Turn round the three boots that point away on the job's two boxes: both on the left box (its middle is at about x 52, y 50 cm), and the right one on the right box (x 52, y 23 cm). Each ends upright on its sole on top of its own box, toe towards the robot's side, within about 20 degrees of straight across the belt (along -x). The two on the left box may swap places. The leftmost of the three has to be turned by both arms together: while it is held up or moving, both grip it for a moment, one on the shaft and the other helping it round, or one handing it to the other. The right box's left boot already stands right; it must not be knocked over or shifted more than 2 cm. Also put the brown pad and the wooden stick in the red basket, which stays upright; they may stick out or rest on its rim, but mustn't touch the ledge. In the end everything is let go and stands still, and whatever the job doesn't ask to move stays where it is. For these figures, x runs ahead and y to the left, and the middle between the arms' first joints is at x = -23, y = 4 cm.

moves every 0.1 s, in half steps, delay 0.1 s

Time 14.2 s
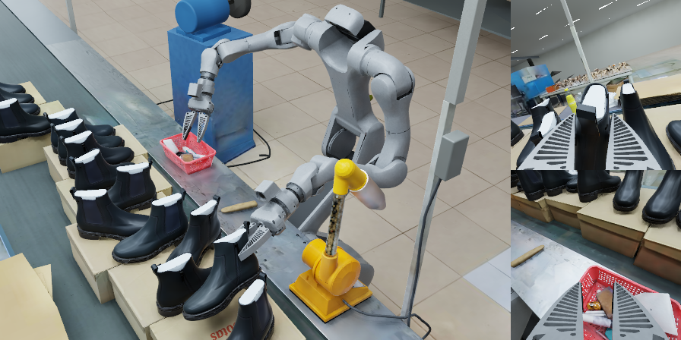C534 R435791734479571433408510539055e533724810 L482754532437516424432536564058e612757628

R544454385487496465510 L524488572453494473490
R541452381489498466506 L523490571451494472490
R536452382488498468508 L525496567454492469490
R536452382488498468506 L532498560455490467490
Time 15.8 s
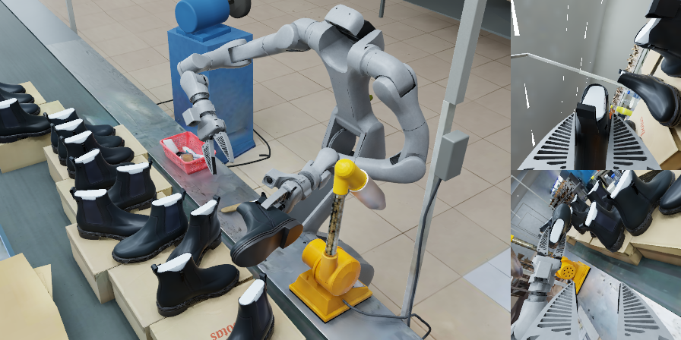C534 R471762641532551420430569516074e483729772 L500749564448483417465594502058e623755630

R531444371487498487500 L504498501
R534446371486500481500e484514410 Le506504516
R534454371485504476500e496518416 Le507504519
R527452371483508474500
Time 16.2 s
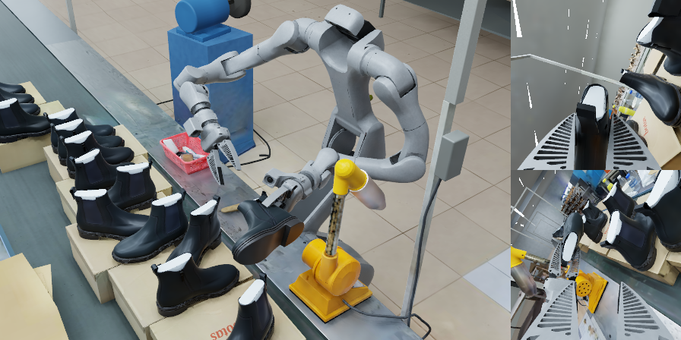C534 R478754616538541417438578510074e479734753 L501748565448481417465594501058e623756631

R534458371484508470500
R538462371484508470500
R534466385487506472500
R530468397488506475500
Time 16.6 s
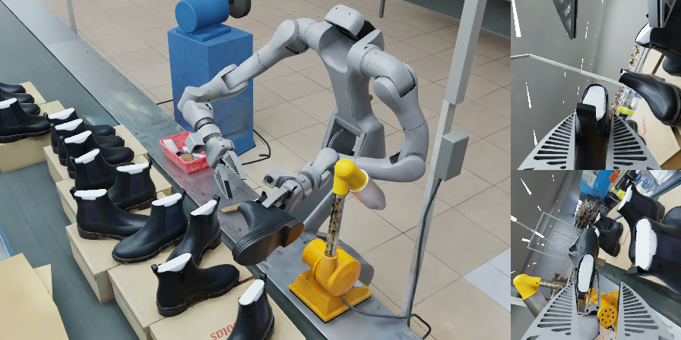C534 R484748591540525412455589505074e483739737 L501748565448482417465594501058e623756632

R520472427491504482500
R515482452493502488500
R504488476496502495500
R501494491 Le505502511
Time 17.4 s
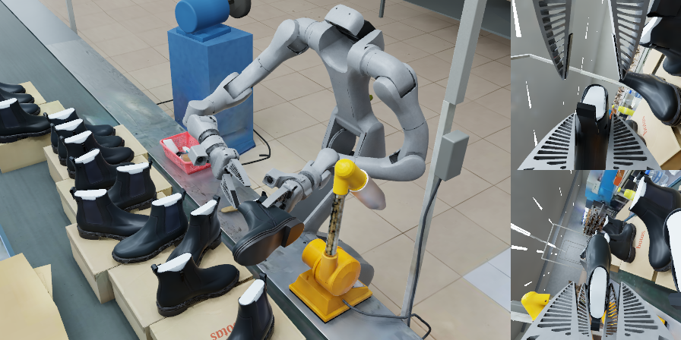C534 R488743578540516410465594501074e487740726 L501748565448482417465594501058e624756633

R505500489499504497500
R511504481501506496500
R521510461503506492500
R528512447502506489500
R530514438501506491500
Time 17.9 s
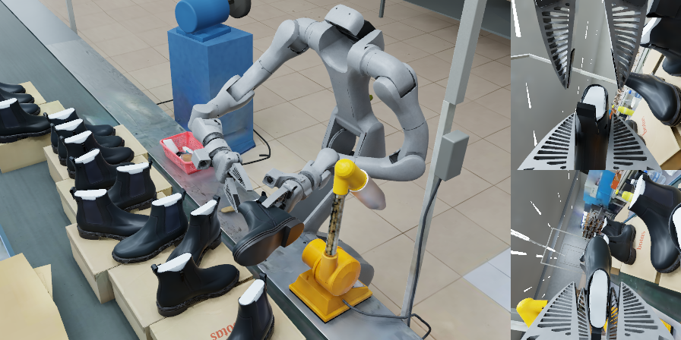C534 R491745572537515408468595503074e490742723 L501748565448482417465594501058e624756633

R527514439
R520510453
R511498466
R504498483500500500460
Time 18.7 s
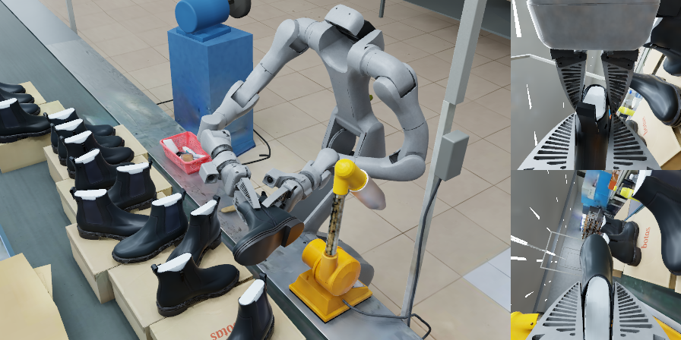C534 R496747561535515408471596504055e494742715 L501748565448481417465594501058e624756633

R500500500500500500460
R500498500 L500500500500500500538
L500500500500500500538
L505502511500500500533
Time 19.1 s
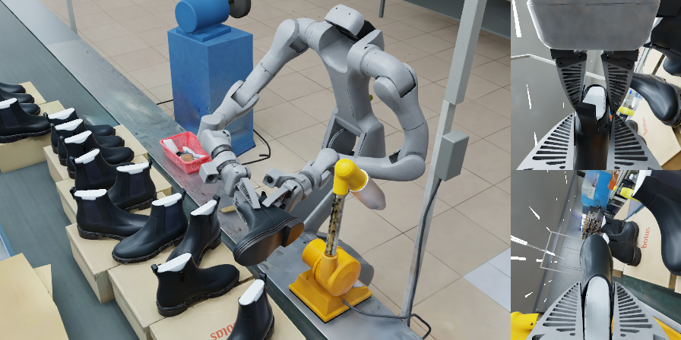C534 R496747560535515408471596504055e494742715 L501748565448482417465594501075e624756634

L513504521500500500508
L529512546
L542516567
L550518577512506496500e566482549
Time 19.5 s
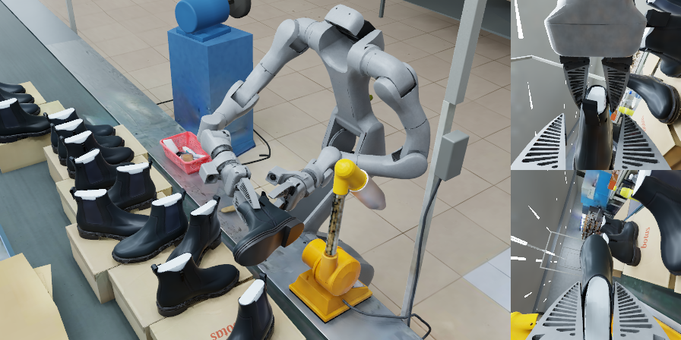C534 R496748560535515408471596504055e494742715 L504749571448481417465594500094e628755637

L552514576521514495500e587468539
R501500503501496506490 L542506569534526492500
R500502507501492510490 L531498564544534491500
R501504520504482522490 L525486553546536492495
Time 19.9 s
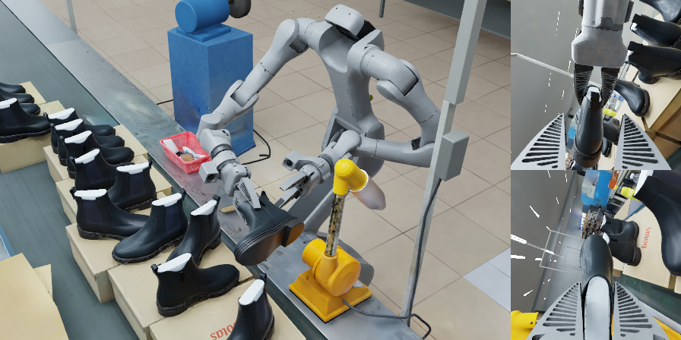C534 R496747561537516408469595504055e492740714 L513750584437497422470593521094e644747640

R500506529508474532490 L519492551547536491495
R496502538509464544490 L511494544533528493500
R492502545510458553490 L506498538522518496500
R488496550511454558490 L503508524512510496500e525472512
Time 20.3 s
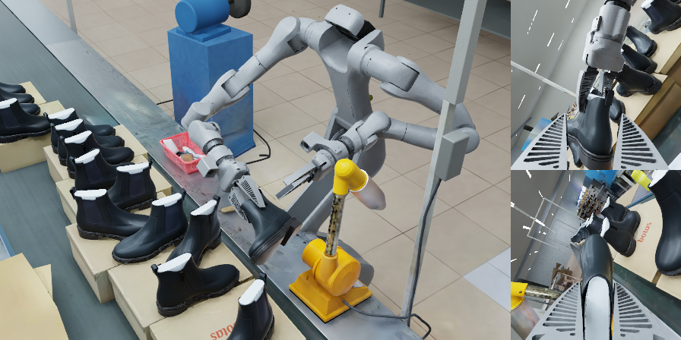C534 R498751568549532419445584500055e483728710 L517746591423518438480585549089e661730632

R488492550510452560490 L501506513506504499500e512492518
R490488547510452560490 L501506506
R492488545510454560490
R493486543509452559490
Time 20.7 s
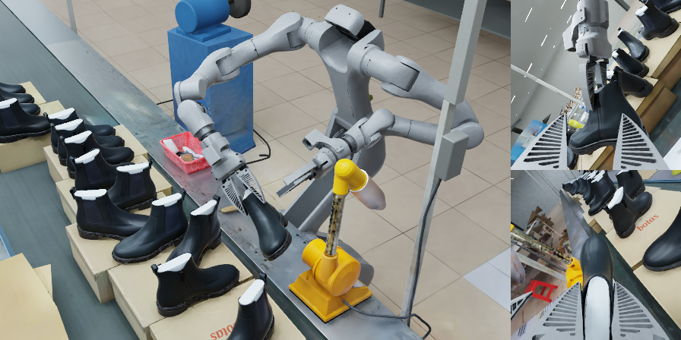C534 R497754579554561442418555482055e474706702 L517747593422521441482583553089e664726634

R495488543507452558490
R497484529495452554490 Le502506518
R502486523485450550490 Le503506521
R500488514473450544490
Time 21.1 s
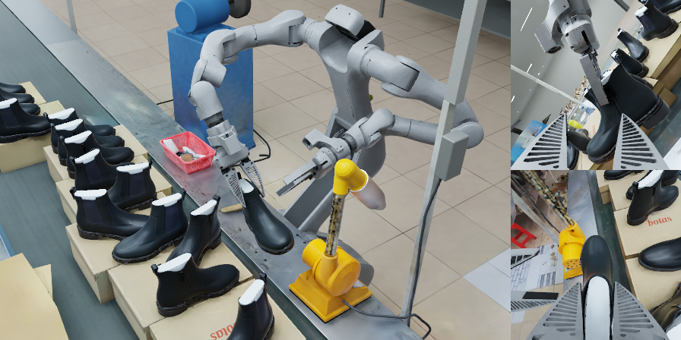C534 R497755588541582460414521453055e471690700 L517747593422521441482583553089e664727635

R500486507464450539490
R499488502457450531490
R498488496451448527490
R499492494449448526490 Le503506521
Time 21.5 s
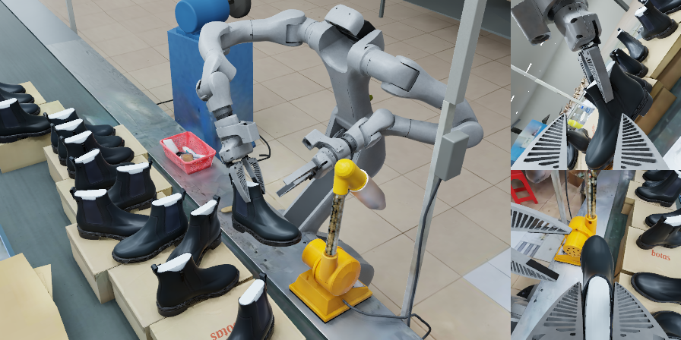C534 R497752588536580452437483424055e465689712 L517747593422521441482583553089e665727636

R501494496449448526490 Le502506523
R503494495450448524490
R505496496451448523490e506558531
R502496494451450523490e512558511
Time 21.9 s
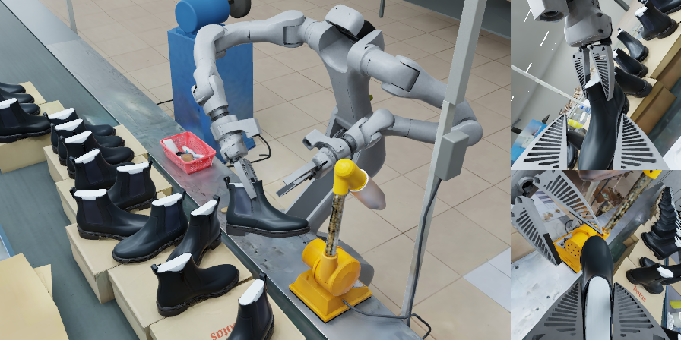C534 R499750587543568440476445420055e462697723 L517747593422521441482583553089e665727639

R503496495454452522490
R503498495462460518490 Le501504520
R504494493468466512490 Le503504521
R503496495477478509490
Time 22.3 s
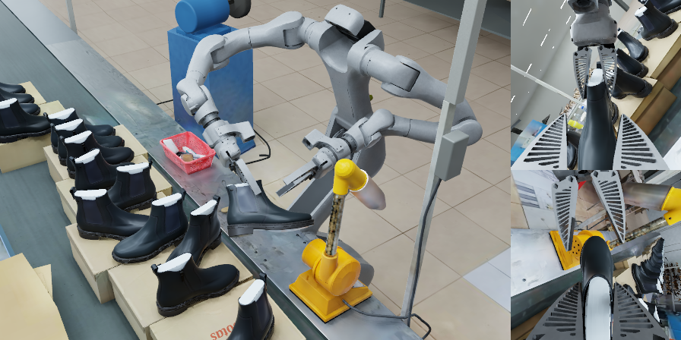C534 R499749586553556437509422438054e464705722 L517747593422521441482583553089e665728640

R503496495487486506490
R501494496493494503490
R499494494
R497496493
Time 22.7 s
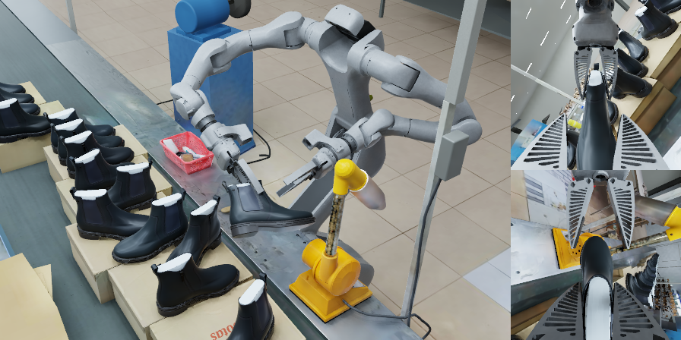C534 R500749586557554438518418446054e466706718 L517747593422521441482583553089e665728641

R496496495
R496496495
R497498498
hold
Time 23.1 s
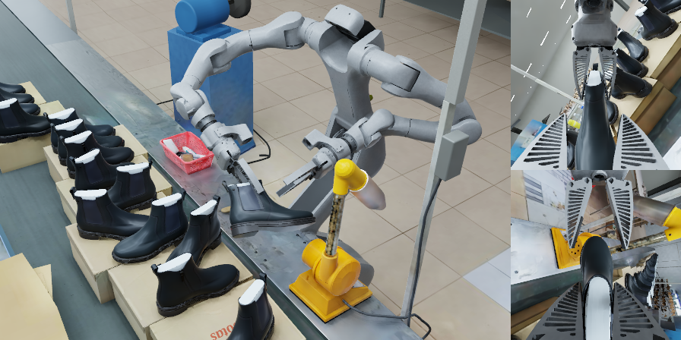C534 R500748586557553437518417447054e466706718 L517747593422521441482583553089e664729641

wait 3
L488504492501498498500
L475506483502496497500
L453506459503492495500
L434506444504490493500
L426502434501490498500e377590468
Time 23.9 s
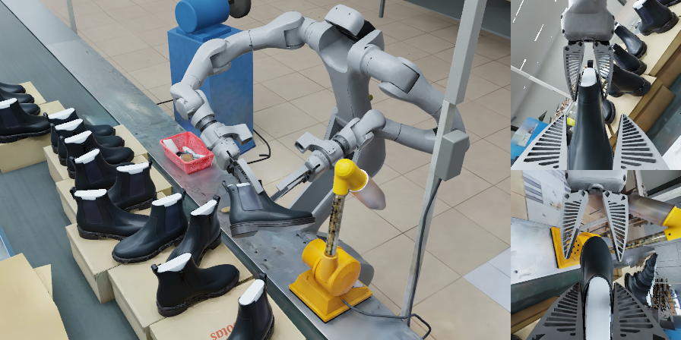C534 R499748586557553437518417447054e466706718 L510751590424527440486582555089e654739638

L426502431501492503500e399562482
L446506452
L462500470
L479502488502502501460
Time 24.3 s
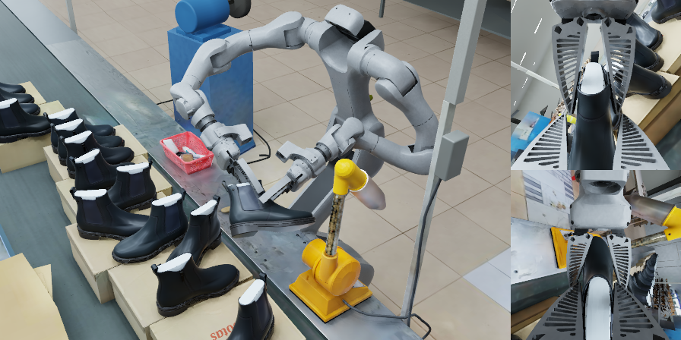C534 R499748586557553437518417447054e466706718 L499753579427528437484582555089e637751633

L491500499500502500460
L496498502500500500460
L496498502500500500460
L496498502499500502460
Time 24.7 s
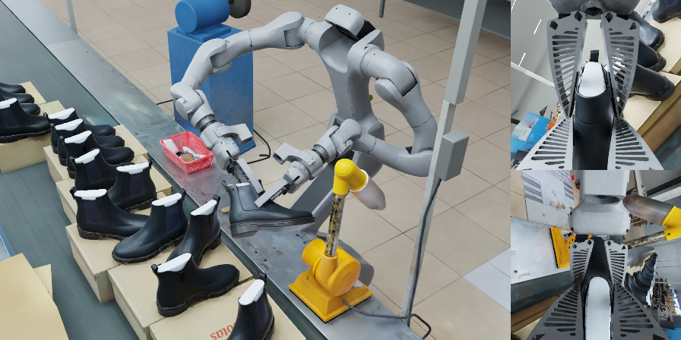C534 R499748586557553437518417447054e466706718 L497753578427528437484582555066e635751632

L499498502501500503460e503502507
R502502501500500500527
R503500499500500500527
R496494507500500500524
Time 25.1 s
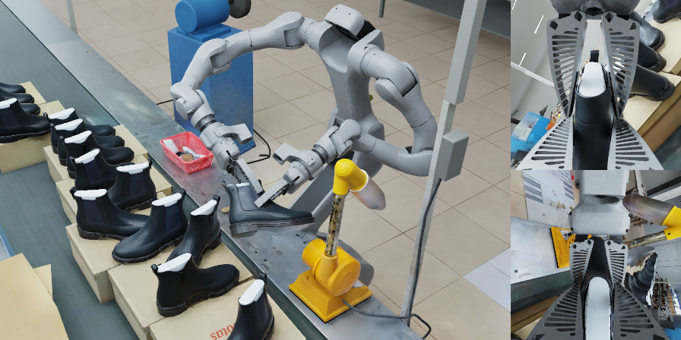C534 R499748586557553437518417447066e466706718 L497753578427528437484582555066e635751632

R487488515500500500505
R470474533
R459462550
R451470566505500503500 L496496488499496502490
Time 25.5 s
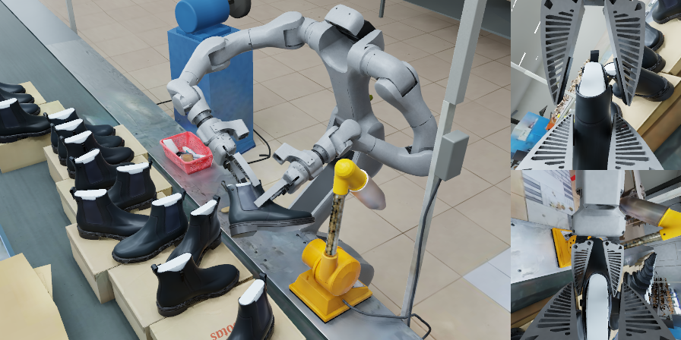C534 R496745590557552437517417447079e464705722 L497753578427528437483582555066e634752632

R451482576508502506500 L491496477497492501490
R464522582515504510500 L482496447495484504490e446528516
R475556587523506513500e493500572 L475494423494476508490e425534522
R483578590526508515500e497506573 L465488404492470512490
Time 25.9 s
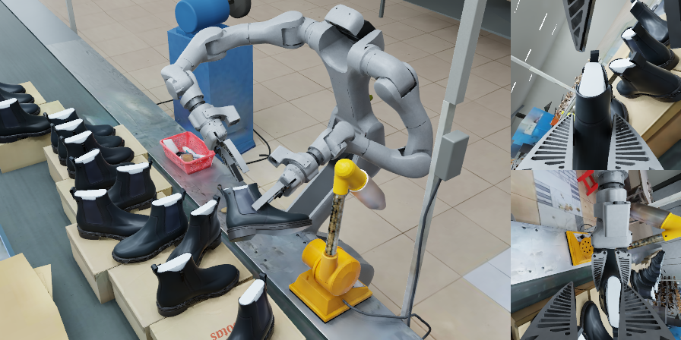C534 R488745605553560440520422440079e461701733 L494753571431525432478582552066e627755634

R491594593528510516500 L459484393491466513490
R494602595529510517500 L455488388501468513490
R492598594532508517500 L449494389510474514490e373510499
R491596593535504516500 L447494389527484518490e384496482
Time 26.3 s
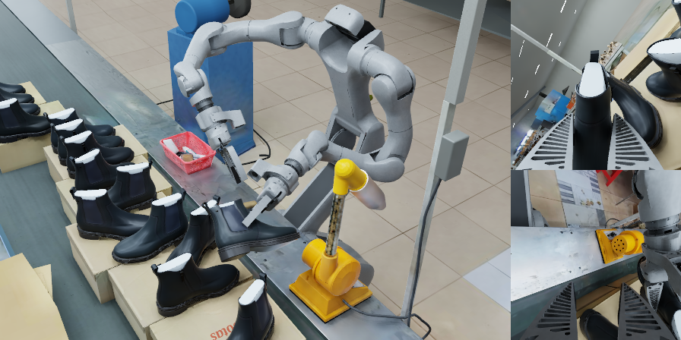C534 R487763623542576450524438425079e461701746 L486752550446519418461581544066e606759634

R489594591535500516500e504510515 L437502400542496521490
R490592590537498517500e503510499 L433500402552504520490
R494596592539496517500 L434504400559508520490
R494596592540492515500 L433502402558508525490
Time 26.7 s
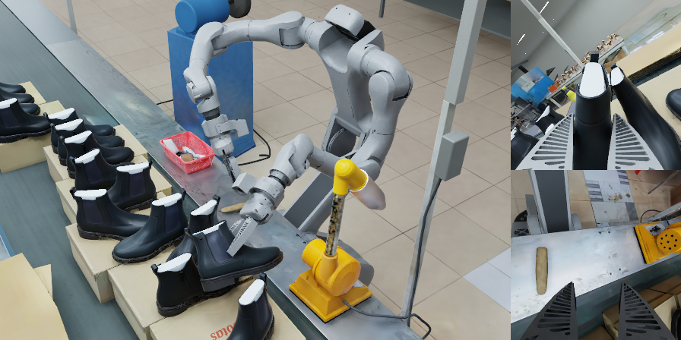C534 R484782641533590472529462412079e462702748 L475755529444537426451557566065e586755625

R491590588540492515500 L432506404555506525490e413434422
R489582577537494513500e497492462 L430524417550504522490e420434436
R493574568533494512500e495488461 L424532430545504523490
R488542540521496512500 L434536448534502521490
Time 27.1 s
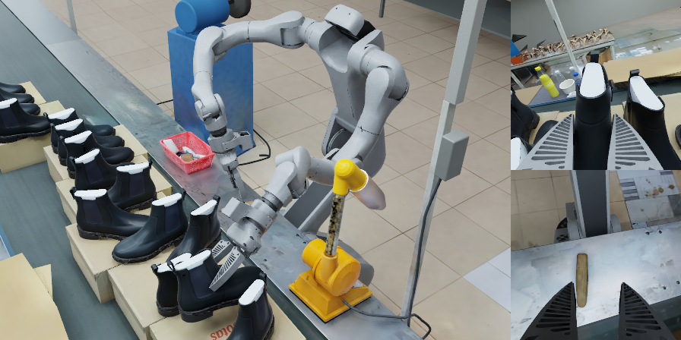C534 R484801660525597500536490407079e462704743 L464761510435553445446519582065e571744611

R489526527514498507500 L445536460525500517490
R492514516508500503500 L460526480515500510490
R496506509e492466490 L475516490507500504490
R498504506e491464492 L484504499
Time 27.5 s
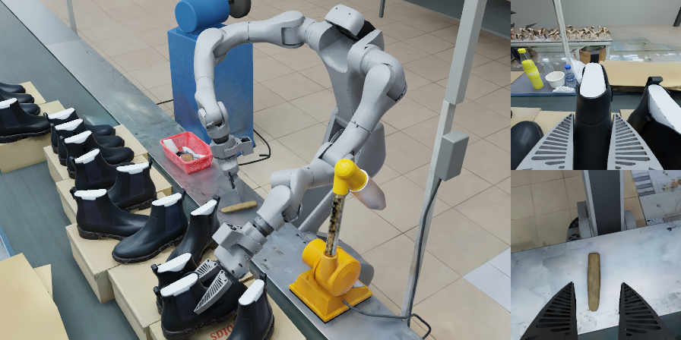C534 R483806665522597508537500407079e461703738 L456769502431555453445501583065e565736605

R488490489 L493500503
R493496496 L495498504
L496498502
R498500503 L496498502
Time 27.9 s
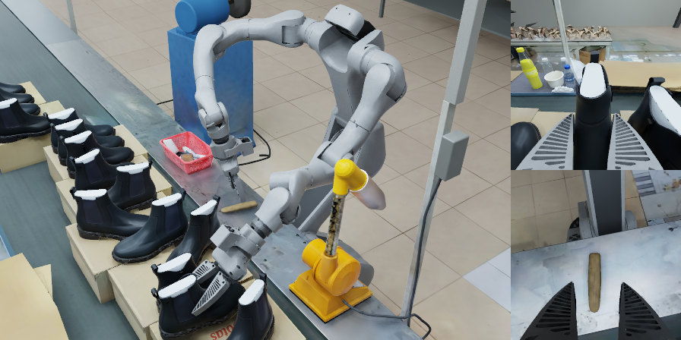C534 R483806664521597508538500407079e461699737 L455770502430555453445501583065e564736604

L496498502
hold
hold
hold
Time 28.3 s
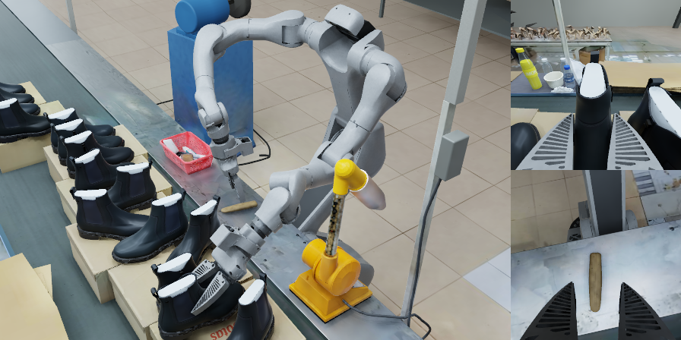C534 R482806664521597508537500407079e460699737 L454769502430554453445500583065e564736604

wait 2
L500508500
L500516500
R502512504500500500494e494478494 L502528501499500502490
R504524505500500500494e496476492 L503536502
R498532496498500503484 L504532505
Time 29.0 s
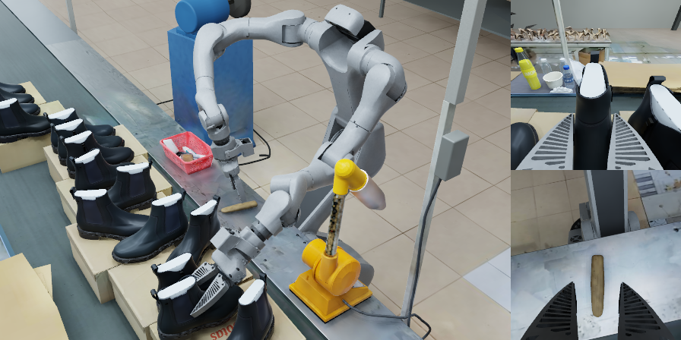C534 R483808666521597509537501407075e460698737 L454772502429553453445500584065e565737605

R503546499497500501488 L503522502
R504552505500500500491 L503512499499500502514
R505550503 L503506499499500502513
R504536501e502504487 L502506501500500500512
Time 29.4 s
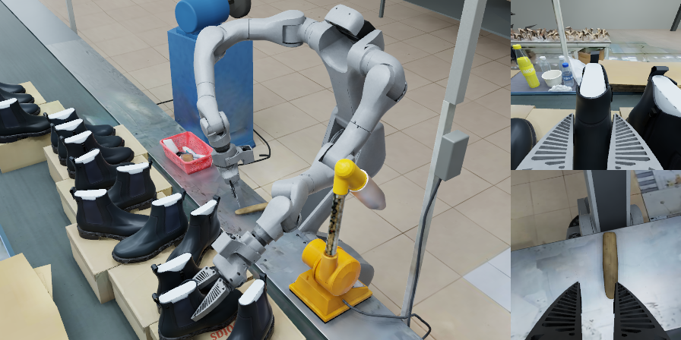C534 R483816666521598508537500407058e461699736 L454775502429552454445500584069e566738606

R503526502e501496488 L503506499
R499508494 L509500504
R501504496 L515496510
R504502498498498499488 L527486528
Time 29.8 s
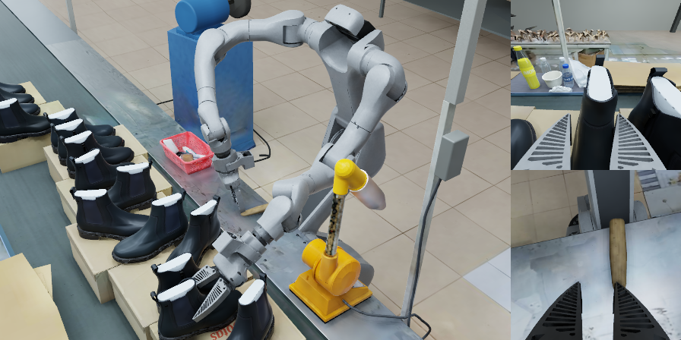C534 R483821666520598509537501407057e461700734 L455774502428552453445500584076e567739607

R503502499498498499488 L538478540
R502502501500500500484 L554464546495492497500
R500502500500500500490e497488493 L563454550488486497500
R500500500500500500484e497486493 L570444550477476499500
